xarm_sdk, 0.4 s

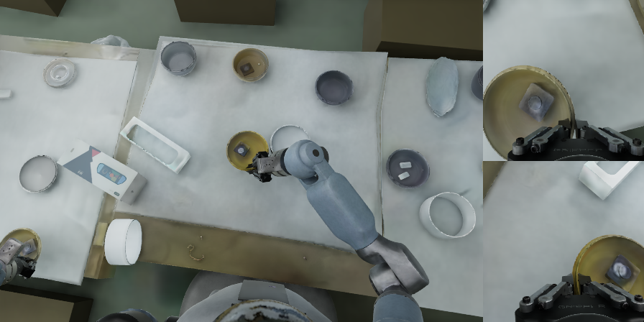R 440 77 93, 11 51 -85, 94 22 26, 8. L 76 724 71, 10 23 -97, -40 -88 -25, 8. Camera 142 13 1132, 30 8 -95, 11 -99 -5
right.set_servo_cartesian([439.7, 77.3, 93.4, 163.2, -27.1, 111.2])
right.set_gripper_position(65)
left.set_servo_cartesian([76.3, 723.9, 71.4, -165.2, 0.2, -24.3])
left.set_gripper_position(67)

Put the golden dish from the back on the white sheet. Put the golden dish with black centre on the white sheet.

right.set_servo_cartesian([463.6, 126.4, 66.1, 163.3, -26.9, 116.7])
right.set_gripper_position(0)
left.set_gripper_position(0)
